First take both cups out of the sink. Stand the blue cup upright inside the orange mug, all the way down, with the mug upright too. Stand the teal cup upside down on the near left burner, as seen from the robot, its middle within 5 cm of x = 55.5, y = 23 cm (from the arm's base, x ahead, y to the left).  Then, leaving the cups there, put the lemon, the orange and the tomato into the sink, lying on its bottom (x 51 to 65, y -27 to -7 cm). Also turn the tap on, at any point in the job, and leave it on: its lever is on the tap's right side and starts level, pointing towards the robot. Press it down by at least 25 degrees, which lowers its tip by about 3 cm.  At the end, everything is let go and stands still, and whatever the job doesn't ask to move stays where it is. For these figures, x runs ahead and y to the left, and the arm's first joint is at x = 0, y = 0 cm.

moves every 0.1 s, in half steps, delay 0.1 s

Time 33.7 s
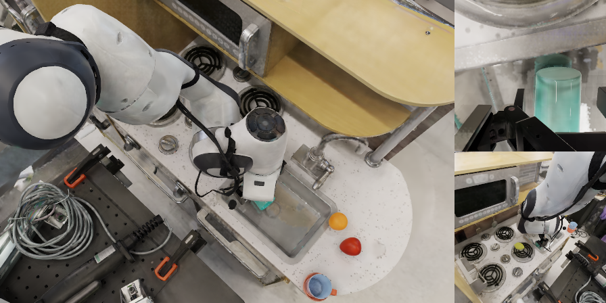C568 R517735317508599489578501562073e436587305

R513510481477494480500
R517506485487494489500
R521500485494496494500
R521498489496496496500
R518498495498494498500
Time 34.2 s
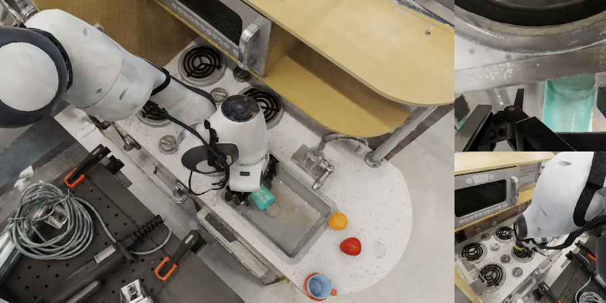C568 R518736314516597480578500563073e427593310

R510502499
R504504502
R500506502
R498506502
R496504502
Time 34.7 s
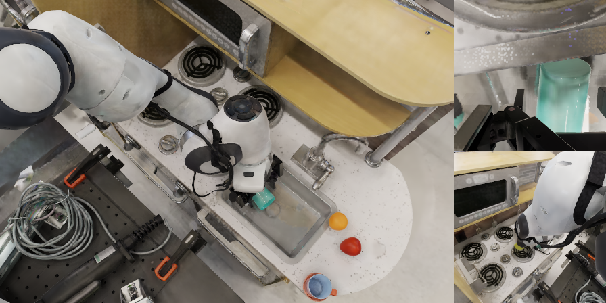C568 R519735314517596480577500564073e428593309

R496504502
R496502502
hold
hold
hold
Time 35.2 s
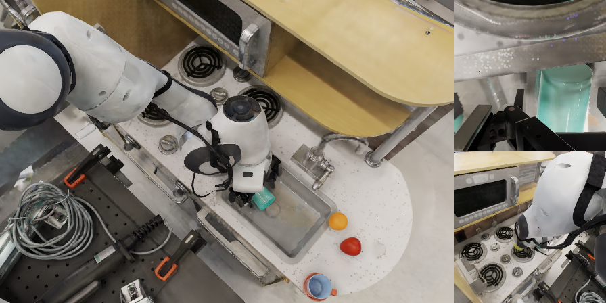C568 R519736314517596480577500564073e428593309

hold
hold
hold
hold
R498498502500502500460
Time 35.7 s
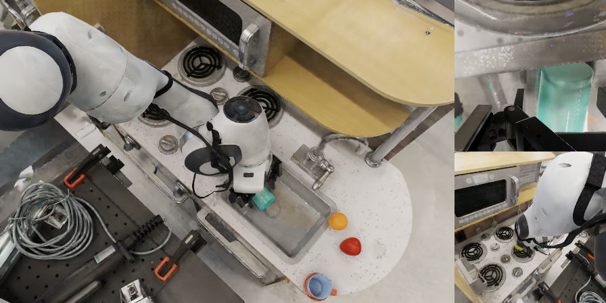C568 R519736314517597480576500565073e428593309

R498498502500502500460
R498498502500502500460
R498498500500502500460
R498498500500502500460
R498498500500502500460
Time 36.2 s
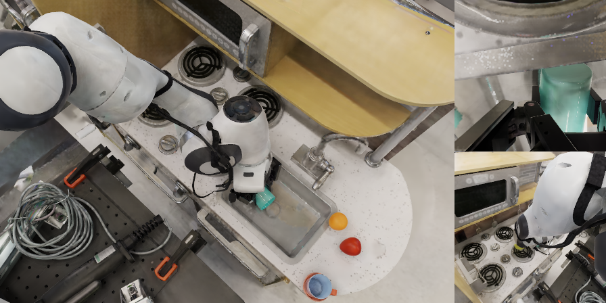C568 R519736314517597480576500565045e428593309

R498498500500502500460
R498498500500502500460
hold
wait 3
R498450500508502505490
R496402500517504513490
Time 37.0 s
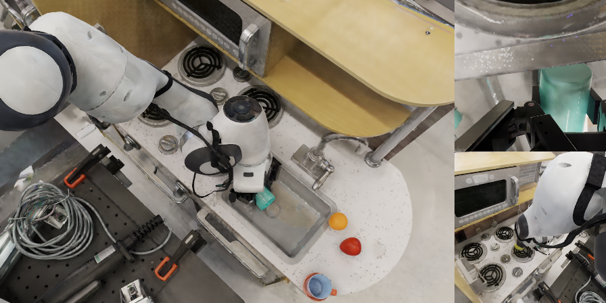C568 R519736315517597480577500564045e429589309

R496356498525504518490
R492328497532502524490
R481316493534502528490
R472316494536500530490
R458330501536500530490
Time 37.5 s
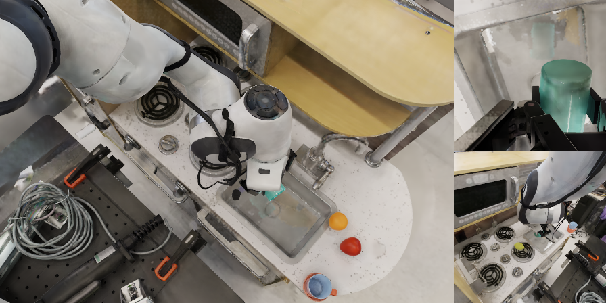C568 R523710316508600496580496560045e433569304

R450346505538500529490
R433384521540500529490
R422414533540500529490
R411458546540500527490
R408488554538500525490
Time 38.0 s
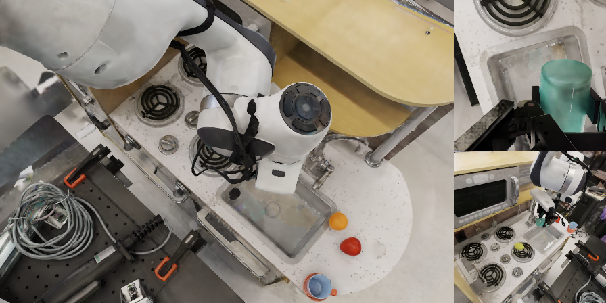C568 R515688322492598520582495556045e436547293

R415506550534500522490
R419516550531500520490
R423520549531500520490
R427518549531500520490
R427518549533502520490
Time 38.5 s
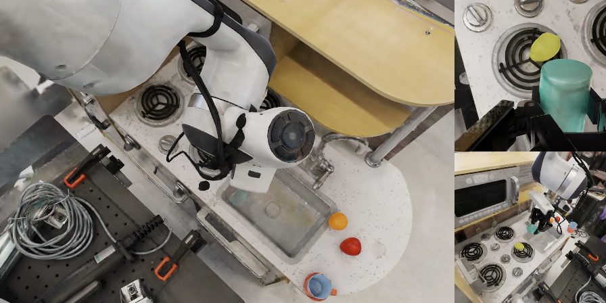C568 R500691334480589540584495554045e439544289

R429518549533502520490
R431522547531502520490
R431526547531502520490
R431532549531504520490
R433536547531504518490
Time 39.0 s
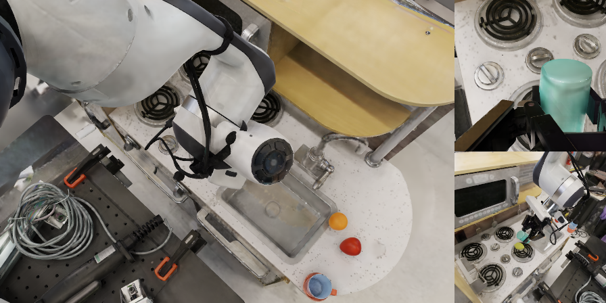C568 R486692346470576558586495550045e442546287

R433540547529504518490
R435542547531504518490
R437542546529504518490
R439544550531504518490
R441546552531504520490
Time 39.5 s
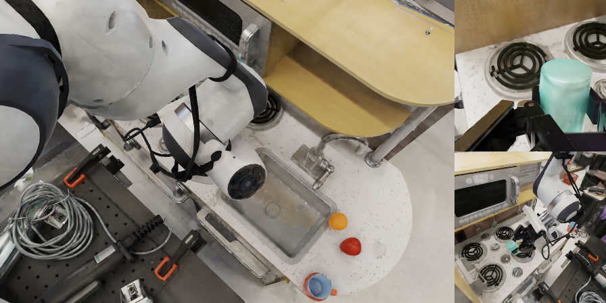C568 R472695357463558572588497547045e447551288

R446546554531504518490
R446550554531506518490
R447550552529506518490
R451550547527506516490
R462546537521504513490
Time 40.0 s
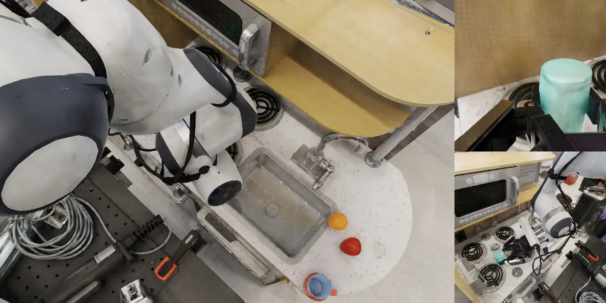C568 R459698368459538583590499545045e451561289

R474550526517504511490
R483550519513504507490
R487550513511504507490
R491550509508502505490
R490548505506502504490
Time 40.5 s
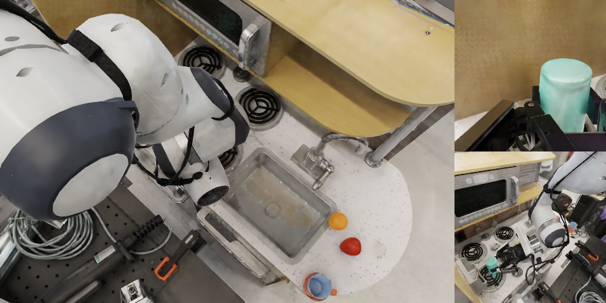C568 R454702374458528586590500543045e454569290

R492546503506502504490
R492544503506502504490
R492544501506502504490
R492544501504504504490
R494540496
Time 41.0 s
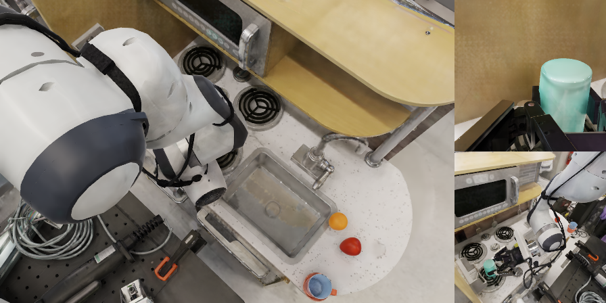C568 R453705376458524588590500543045e455574290

R496536494
R497532490
R499530490
R501528488
R499530488
R499528490
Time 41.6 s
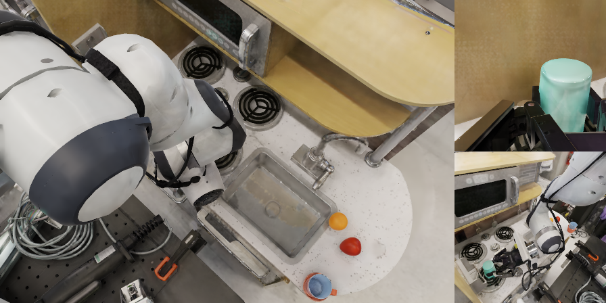C568 R452706376459524588591500542045e455576290

R499520492
R500512496
hold
hold
hold
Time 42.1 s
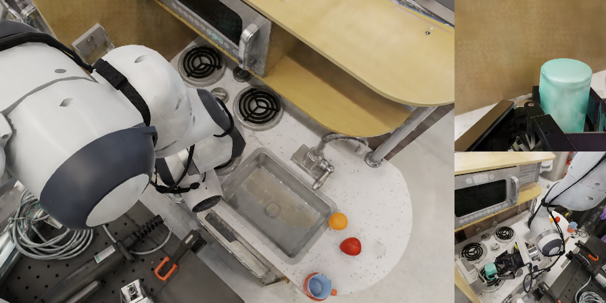C568 R452709375460523589591501541045e456580290

hold
hold
hold
R498500498498498498526
R498500498498498498526
R498500498498498498526
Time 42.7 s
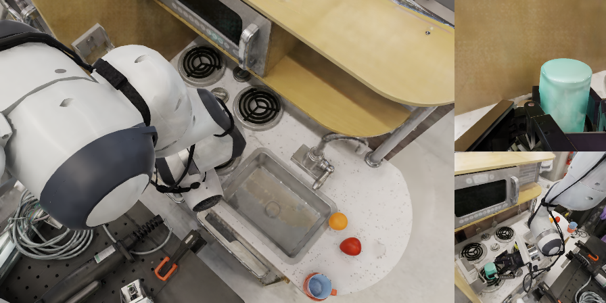C568 R452709375460523589591500541049e456580290

R498500498498498500518
R498500500498498500509
hold
hold
hold
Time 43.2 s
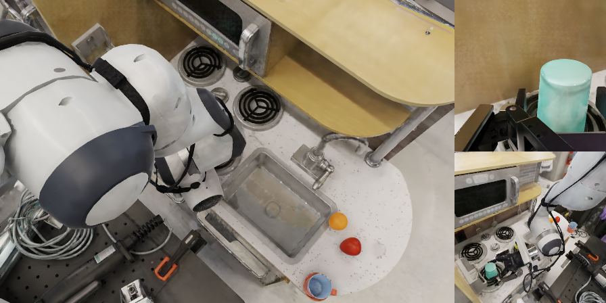C568 R452710375459523588591500542071e456579290

hold
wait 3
R510484473499492492500
R521470450499486486500
R531456430498480478500
R524456440501486482500
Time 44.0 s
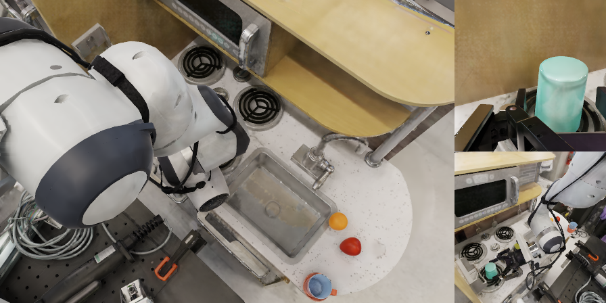C568 R455709371455527585588496548071e456576290

R520448435503484480500
R513446429504480478500
R513446421506478476500
R518442415506474474500
R520438412508472471500
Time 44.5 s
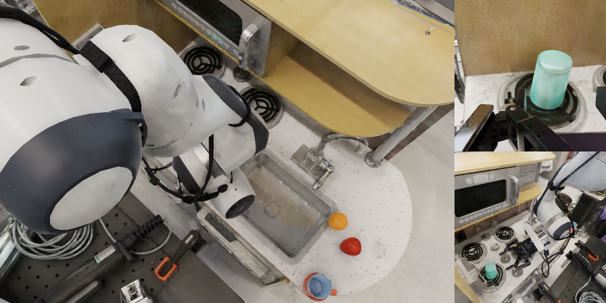C568 R462702359449536578580485559071e456567287

R513444425508476475500
R513442427508472471500
R513444425508468469500
R515448427508462465500
R517452431507462461500
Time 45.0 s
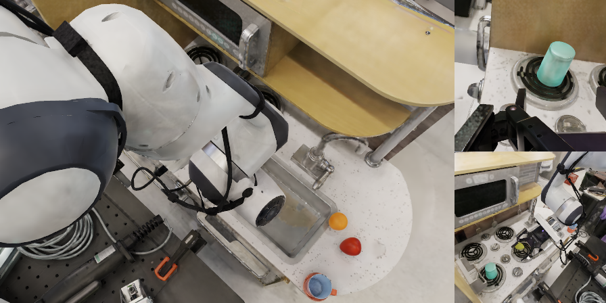C568 R469695347444545569565472571071e454557284

R516460441507460461500
R512470447505460460500
R511482457505460460500
R510490465505460458500
R508498475505458460500
